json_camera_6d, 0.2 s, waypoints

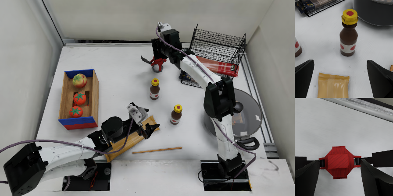R 67 -248 1051, -31 -45 84, 94 -30 19, 60. L 18 84 857, 83 -43 35, 55 72 -41, 79. Camera 951, 1 -49 -87
{"right": {"position": [0.067, -0.248, 1.051], "rotation": [-0.170, -0.842, -0.512, 0.935, -0.302, 0.186], "gripper": 0.060}, "left": {"position": [0.018, 0.084, 0.857], "rotation": [0.076, -0.538, -0.840, 0.555, 0.723, -0.413], "gripper": 0.079}}

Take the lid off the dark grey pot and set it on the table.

{"right": {"position": [0.067, -0.255, 1.037], "rotation": [-0.163, -0.830, -0.534, 0.934, -0.304, 0.186], "gripper": 0.060}, "left": {"position": [0.018, 0.084, 0.857], "rotation": [0.076, -0.538, -0.840, 0.553, 0.723, -0.413], "gripper": 0.080}}
